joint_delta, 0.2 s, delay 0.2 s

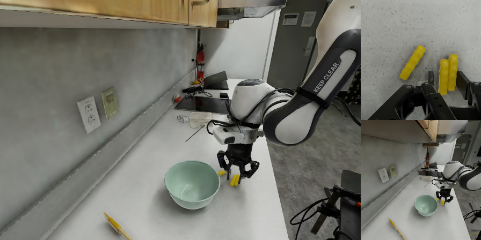R joints -18 26 22 -135 -22 158 -76, 498 65 15, 0 1 -100, -99 -15 0, 32. Camera 344 542 484, 58 -68 -45, -77 -64 -1

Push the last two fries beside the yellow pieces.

R498496501496502500499501
